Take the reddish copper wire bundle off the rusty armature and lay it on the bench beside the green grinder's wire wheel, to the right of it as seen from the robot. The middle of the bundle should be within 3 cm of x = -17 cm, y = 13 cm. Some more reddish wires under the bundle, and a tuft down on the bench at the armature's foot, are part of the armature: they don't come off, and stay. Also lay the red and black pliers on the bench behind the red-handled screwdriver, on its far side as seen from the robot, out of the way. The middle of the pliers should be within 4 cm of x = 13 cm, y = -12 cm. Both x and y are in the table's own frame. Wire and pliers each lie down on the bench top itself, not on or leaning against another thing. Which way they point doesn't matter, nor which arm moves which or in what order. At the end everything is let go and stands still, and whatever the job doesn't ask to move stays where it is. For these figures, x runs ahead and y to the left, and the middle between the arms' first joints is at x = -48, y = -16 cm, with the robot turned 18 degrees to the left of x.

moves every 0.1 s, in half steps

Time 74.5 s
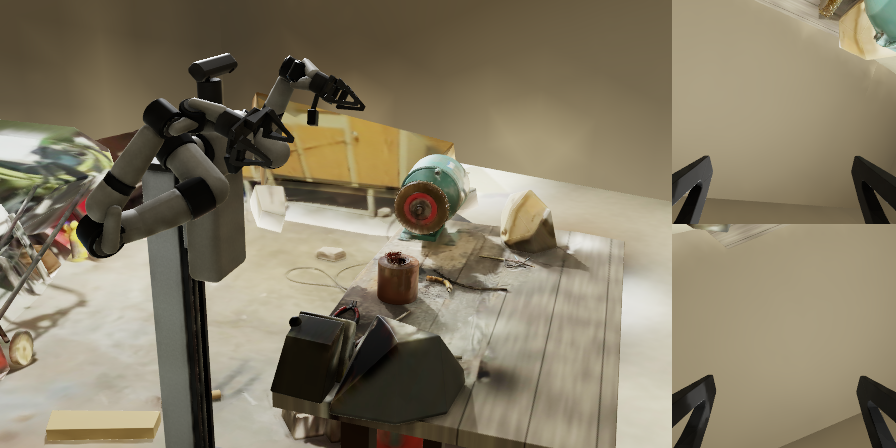C520 R472604632587538469544470585089e375648632 L516605754586540468519533593089e442648816

L505512485501496508500
L510524469502492516500
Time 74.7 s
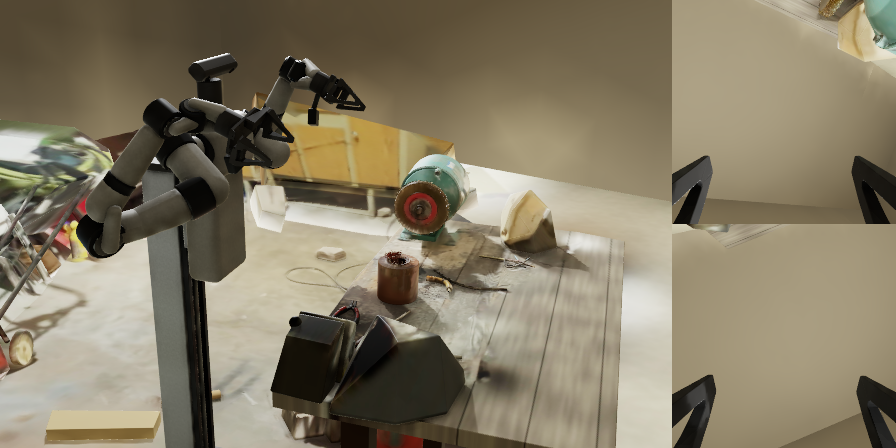C520 R472604632587538469544470585089e375648632 L516605753586541469517534592089e442647816

L515548443503486531494
L520564427502482542494
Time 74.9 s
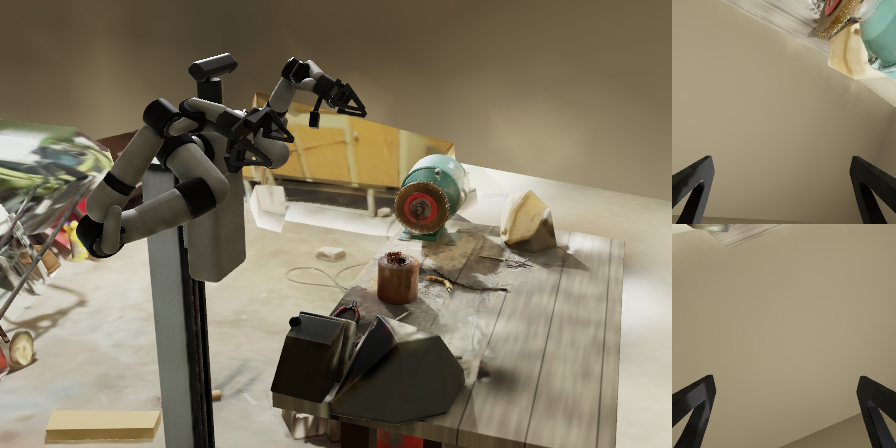C520 R472604632587538469544470585089e375648632 L518609749583548473509536593087e444644818

L522574415505482547492
L522572415506482547495
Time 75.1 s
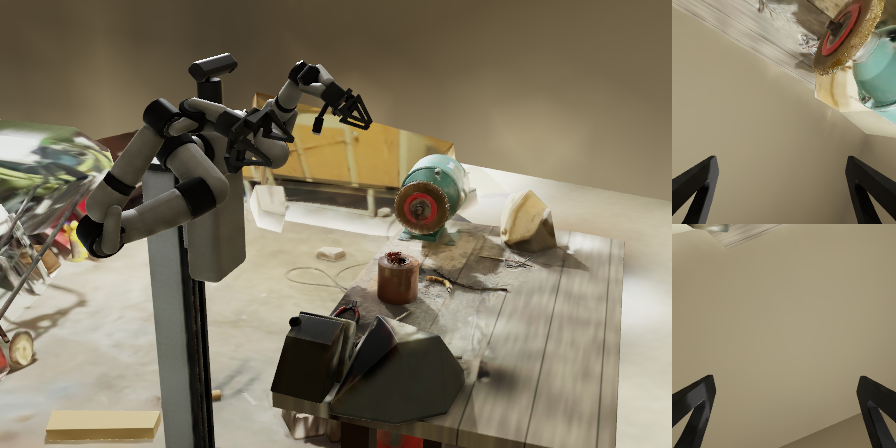C520 R472604632587538469544470585089e375648632 L522617739574565480493537593080e454633819

L522570413506482547492
L520570414506482547495
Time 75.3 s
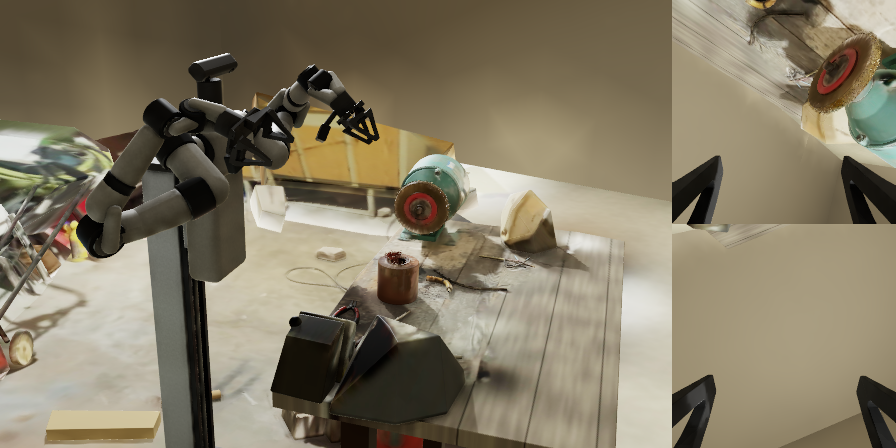C520 R472604632587538469544470585089e375648632 L524625730562577486480534592074e463623817

L520566414506482547493
L520562416506480545495
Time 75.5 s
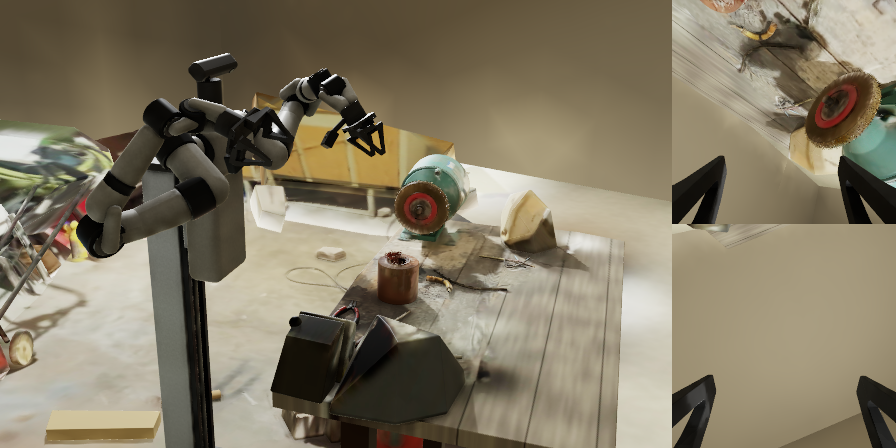C520 R472604632587538469544470585089e375648632 L526630724553584489471530591071e471615813

L520564414506480545492
L519566412506482545495
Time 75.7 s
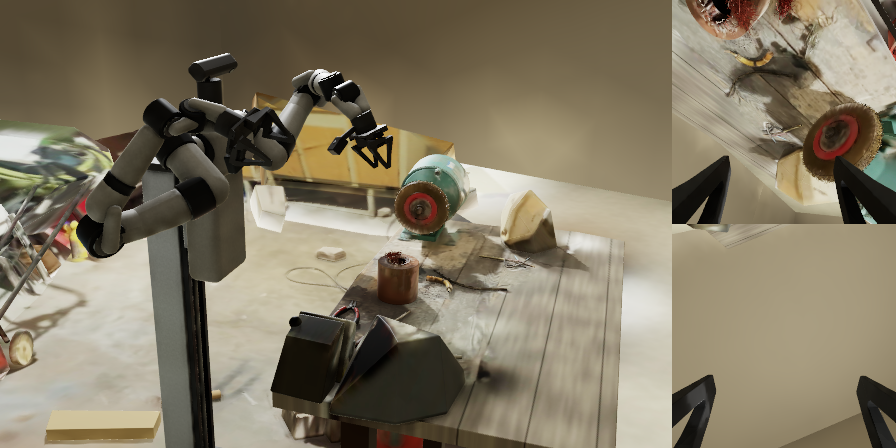C520 R472604632587538469544470585089e375648632 L529638714536593495457522588064e482604803

L520570416504480545492
L517580419505480547495
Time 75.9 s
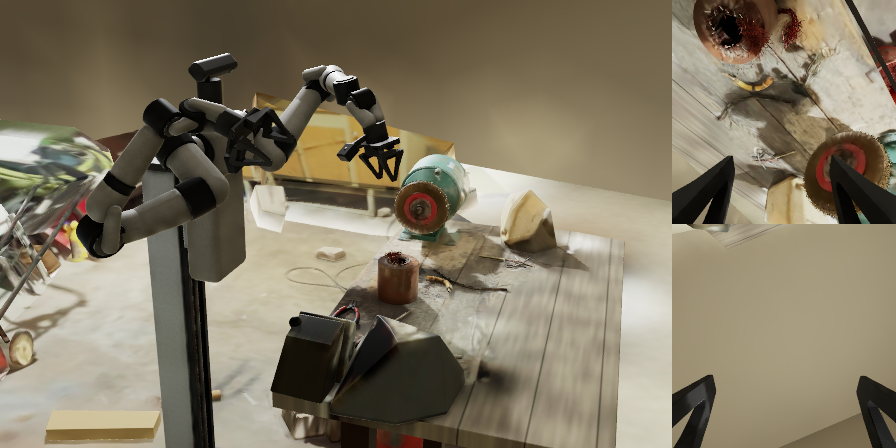C520 R472604632587538469544470585089e375648632 L531644706521598497448514584059e489599793

L517594424504484541492e555462393
L516600426503486533495e545474396
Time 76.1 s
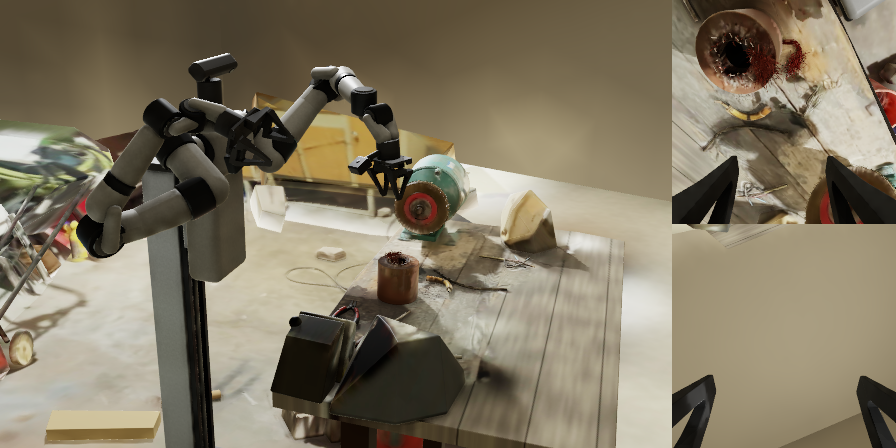C520 R472604632587538469544470585089e375648632 L533654699506600498441505580054e494596783

L508590446505492519493
L508572457501498508500
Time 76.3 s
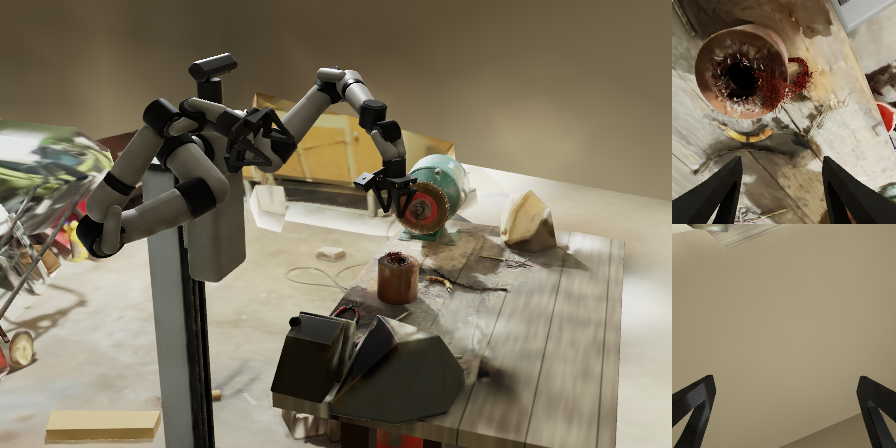C520 R472604632587538469544470585089e375648632 L534661693502600499439502580050e497596776

L503562480
L504554492e510502475
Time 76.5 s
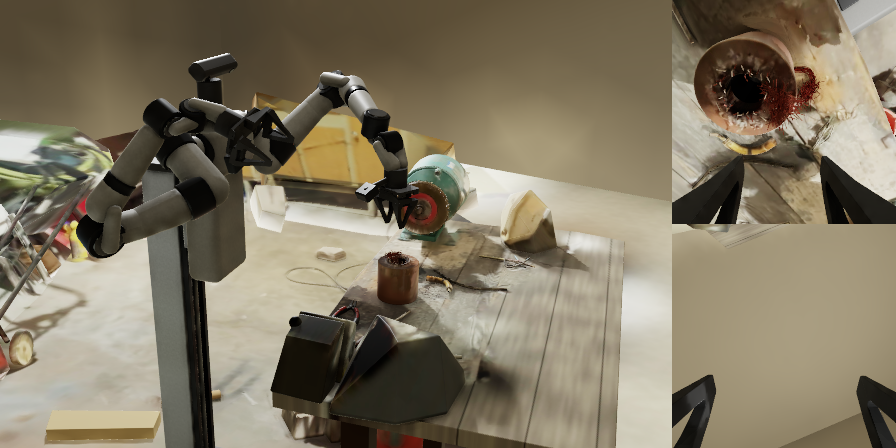C520 R472604632587538469544470585089e375648632 L535668692500600499439501579048e499598774

L501526496e503490484
L499506498
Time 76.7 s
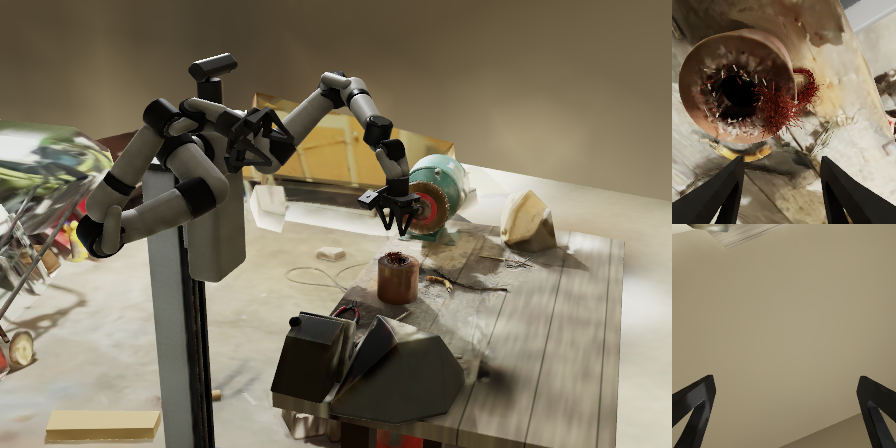C520 R472604632587538469544470585089e375648632 L535671693499600500437500578048e499598773

L497494492
L498498494
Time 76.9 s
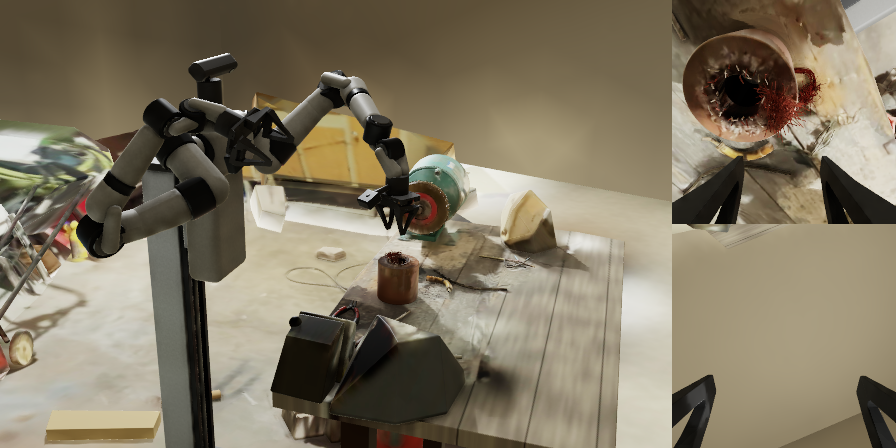C520 R472604632587538469544470585089e375648632 L535670693499600500437500578048e499597772

L499498496
L499498496
